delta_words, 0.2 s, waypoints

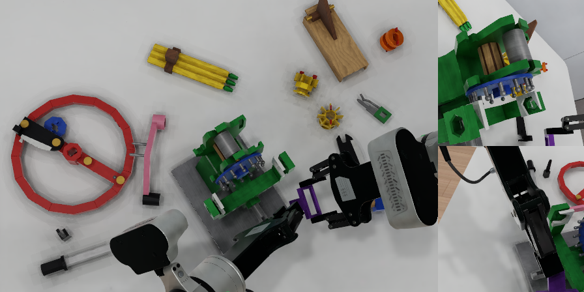R 125 824 160, -62 78 -10, -29 -11 95, 40. L 84 807 137, 58 55 60, 62 -78 10, 15. Camera 935, 0 96 27, 100 0 0

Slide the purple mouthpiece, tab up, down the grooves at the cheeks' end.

R right 0 close 40 L right 6 down 3 away 6 tipaway 0 close 1
